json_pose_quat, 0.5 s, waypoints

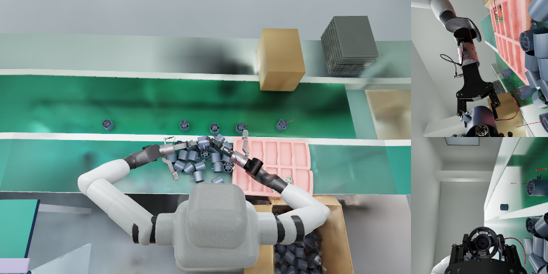R 399 15 214, 54 84 0, 0 0 -100, 53. L 393 58 214, 22 -98 0, 25 6 -97, 23. Camera 32 29 1347, 32 0 -95, 0 -100 -1
{"right": {"position": [0.399, 0.015, 0.214], "rotation": [0.680, -0.678, 0.198, -0.199], "gripper": 0.053}, "left": {"position": [0.393, 0.058, 0.214], "rotation": [0.167, 0.015, 0.707, -0.687], "gripper": 0.023}}

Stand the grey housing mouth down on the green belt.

{"right": {"position": [0.399, 0.016, 0.215], "rotation": [0.679, -0.679, 0.197, -0.199], "gripper": 0.012}, "left": {"position": [0.393, 0.061, 0.213], "rotation": [0.165, 0.019, 0.711, -0.684], "gripper": 0.038}}
